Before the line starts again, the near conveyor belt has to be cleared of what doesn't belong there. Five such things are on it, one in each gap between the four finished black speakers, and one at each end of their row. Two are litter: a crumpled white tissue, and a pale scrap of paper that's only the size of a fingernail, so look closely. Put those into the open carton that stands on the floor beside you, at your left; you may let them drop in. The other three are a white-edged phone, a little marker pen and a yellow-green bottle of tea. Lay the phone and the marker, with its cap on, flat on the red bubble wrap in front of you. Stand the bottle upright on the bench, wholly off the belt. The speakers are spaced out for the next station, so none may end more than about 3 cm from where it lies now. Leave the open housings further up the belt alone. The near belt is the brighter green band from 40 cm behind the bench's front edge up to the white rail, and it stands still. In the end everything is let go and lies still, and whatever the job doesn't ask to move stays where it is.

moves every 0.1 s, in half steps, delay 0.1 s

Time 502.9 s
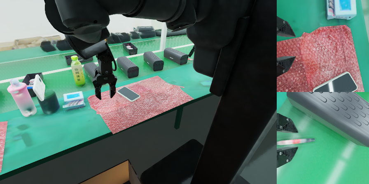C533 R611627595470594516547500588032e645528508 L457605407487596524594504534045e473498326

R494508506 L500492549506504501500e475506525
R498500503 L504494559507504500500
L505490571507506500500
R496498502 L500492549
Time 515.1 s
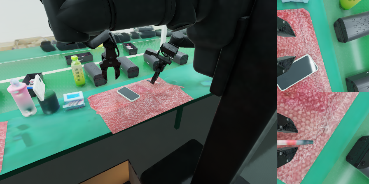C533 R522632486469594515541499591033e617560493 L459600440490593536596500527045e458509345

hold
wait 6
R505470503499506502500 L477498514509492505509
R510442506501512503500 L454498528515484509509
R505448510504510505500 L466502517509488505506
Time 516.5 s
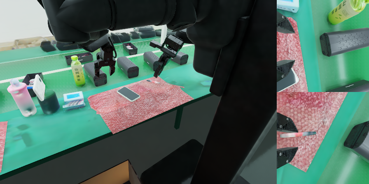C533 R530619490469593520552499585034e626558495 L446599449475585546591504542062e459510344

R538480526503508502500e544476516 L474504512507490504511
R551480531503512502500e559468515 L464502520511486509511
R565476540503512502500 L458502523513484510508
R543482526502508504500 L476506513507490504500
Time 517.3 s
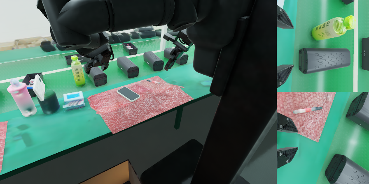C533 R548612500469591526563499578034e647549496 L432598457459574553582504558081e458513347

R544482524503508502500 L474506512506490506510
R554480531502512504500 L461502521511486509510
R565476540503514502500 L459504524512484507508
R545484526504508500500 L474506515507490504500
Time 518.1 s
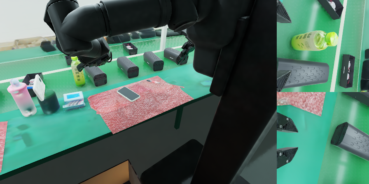C533 R570605512470590533574500567034e668528493 L415597467440559554568501574101e456521355

R546484524504508500500 L478504512506492506508e503528511
R555480529503510502500 L471504513509490505507
R566476538504512500500 L469506516509488505505
R547484527504508498500 L479502511505492503500
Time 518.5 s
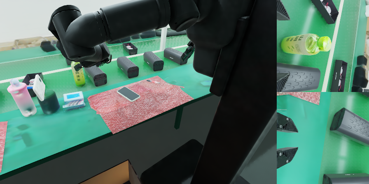C533 R580602518471588537579500561034e675513491 L410597470434553553562500578108e456525358

R546484521503508499500 L495504504
R548482525502508501500
R554484526503508499500
R541486521503508499500
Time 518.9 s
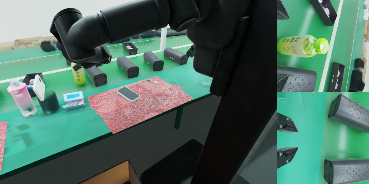C533 R589599523473588540583501556034e678500488 L409597471433553552562500579108e456527360

R530490512
R521490511502504501500e498462492
R519488512
R521492508
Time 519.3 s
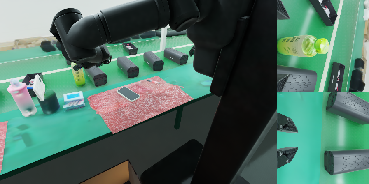C533 R594597526474587541585500553034e678491486 L409597470433553552562500579108e456527360

R515494507500502500500
R513494506
R510492506503502499500
R509492508
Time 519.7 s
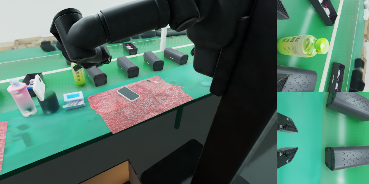C533 R597597527475587542586500552034e678487484 L409597470433553552562500579108e456527360

R507494504502502501500
R507492507
R505494503
R501494503
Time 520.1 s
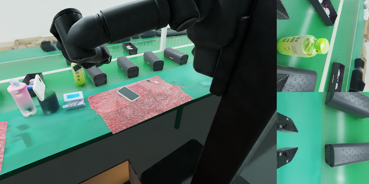C533 R599596528475587542586500551034e678486484 L409597470433553552562500579108e456527360

R499496502
R499496502
R499496502
R499496502
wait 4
L483510513
L466522524
L458522530
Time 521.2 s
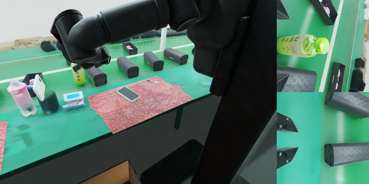C533 R599596528475587542586500551034e678485483 L406600473434553553562499578108e456528362

L458516530
L472506518
L474504515
L474506519
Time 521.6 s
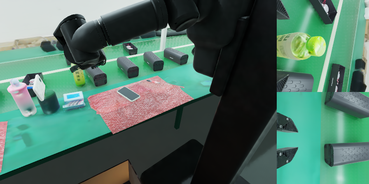C533 R599596528475587542586500551034e678485483 L400603477434553553562500579108e455532368

L477504519
L482502515
L484500511
L487500510
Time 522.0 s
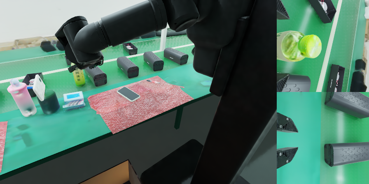C533 R599596528475587543586500551034e678485483 L396604480433553553562500579108e455533372

L488500509
L490500508
L490500505e503512507
L491500506e503512507
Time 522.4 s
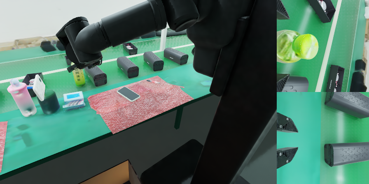C533 R599596528475587543586500551034e678485483 L394604482433553553562500579108e456534373

L492504505
L495502504
L497500501499498502460
L499498502501498503460
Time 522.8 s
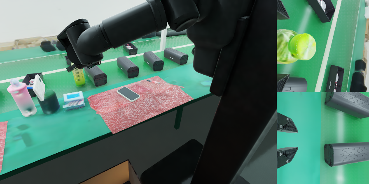C533 R599596528475587543586500551034e678485483 L393605483433553552561500579103e456535374

L501498503502500501460
L501502498500500500460
L499500497498500499460
L499500497498500499460
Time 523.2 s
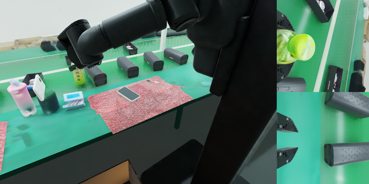C533 R599596528475587543586500551034e678485483 L393605483433552552561500579064e456535374

L498500499500500500460
L500500500500500500460
L500500500
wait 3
L504468493
L507436485
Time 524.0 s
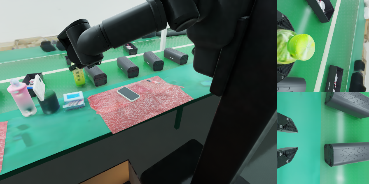C533 R599596528475587543586500551034e678485483 L394604481433554551561501579064e456533372

L507392485
L508368491505502503490
L515374472505502503490
L520388452
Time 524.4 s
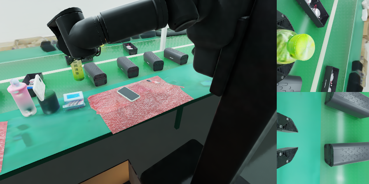C533 R599596528475587543586500551034e678485483 L396585475433554551561501579064e455524362

L521434440
L518468441
L520492437
L515496457
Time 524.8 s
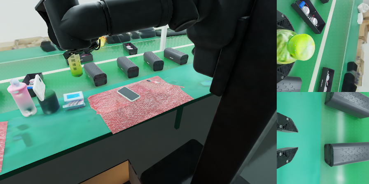C533 R599596528475587543586500551034e678485483 L400577461433553552561501579064e457514350

L513496459
L518496448
L518500433
L515500457
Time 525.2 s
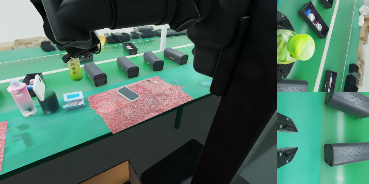C533 R599596528475587543586500551034e678485483 L403578452433553552561500579064e460509342

L515500457
L516496447
L516500432e523440474
L513500456e515454488
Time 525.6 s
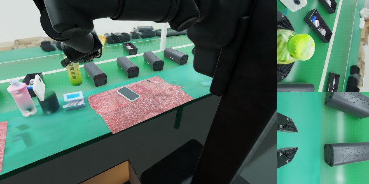C533 R599596528475587543586500551034e678485483 L406579438433553552561500579064e465500335

L516502458
L518498448
L516502432
L513502456
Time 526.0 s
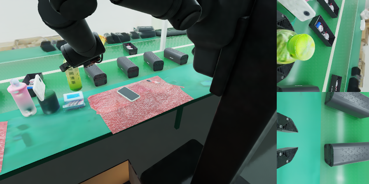C533 R599596528475587543586500551034e678485483 L409580427433553552561500579064e469492332

L515502457
L518498448
L517502431
L512502453
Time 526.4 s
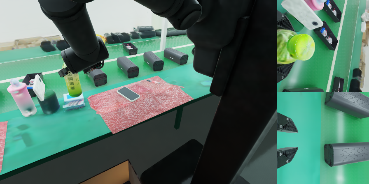C533 R599596528475587543586500551034e678485483 L412581418433553552562500579064e472487329

L512512458
L516520451
L515530437
L506518459e497496505
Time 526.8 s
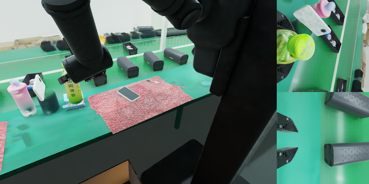C533 R599596528475587543586500551034e678485483 L416585405433553552562500579064e474485328

L502534482e481520512
L499548497
L503554495
L500540496
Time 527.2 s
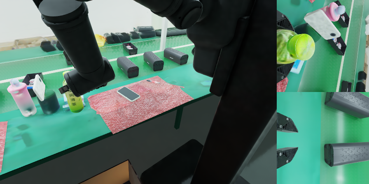C533 R599596528475587543586500551034e678485483 L417594402433553552561500579064e471489330

L498524499
L498518503
L497516505
L499516506
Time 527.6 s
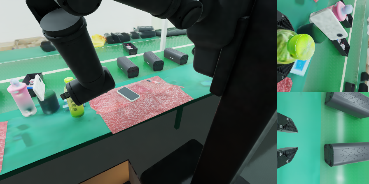C533 R599596528475587543586500551034e678485483 L417600402433553552561501579064e469495331

L498512503
L497506505
L497506505
L497504505
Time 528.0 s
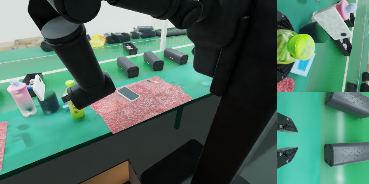C533 R599596528475587543586500551034e678485483 L417603402433554552561501579064e468498332

L498506503
L497506505
L497502505
L500500504500500500540
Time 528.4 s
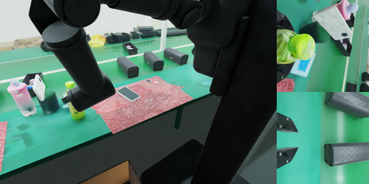C533 R599596528475587543586500551034e678485483 L416604402433553552561500579064e467499332

L501502503501500498540
L501500503503500499540
L501498503502500501523
L501500503500500500509
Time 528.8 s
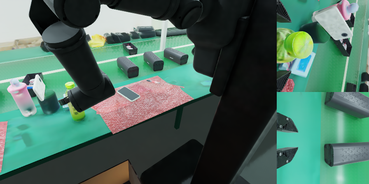C533 R599596528475587543586500551034e678485483 L416604402433553552561500579107e467500332

hold
hold
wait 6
L517486487
L535470474
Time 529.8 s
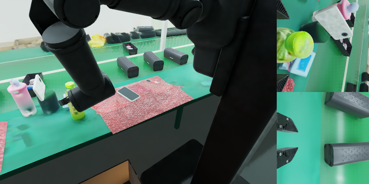C533 R599596528475587543586500551034e678485483 L417602402433552553561500579109e468497332

L552462454
L563456447
L566456442
L565456444
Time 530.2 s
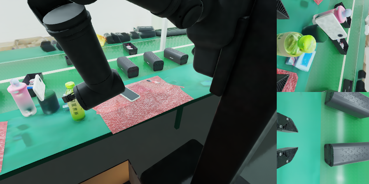C533 R599596528475587543586500551034e678485483 L429592393433552553562500579109e472488330

L551466452
L540476461e507470507
L521490478e499484509
L509502489
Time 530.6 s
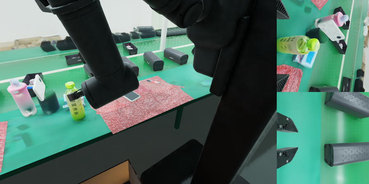C533 R599596528475587543586500551034e678485483 L437586387433552552561500579109e475482329

L502502497
hold
L500502496
L500502496
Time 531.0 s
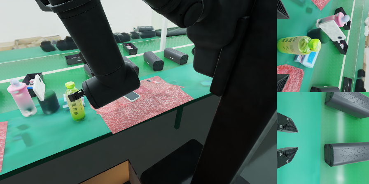C533 R599596528475587543586500551034e678485483 L437586386433552552561500579109e475481330

hold
hold
hold
hold
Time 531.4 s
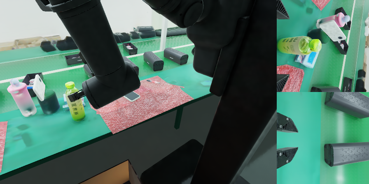C533 R599596528475587543586500551034e678485483 L437586386433553552561500579109e475481330

hold
hold
hold
hold
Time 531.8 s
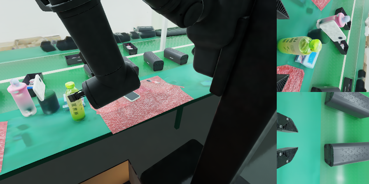C533 R599596528475587543586500551034e678485483 L437587386433553552561500579109e475481330

done
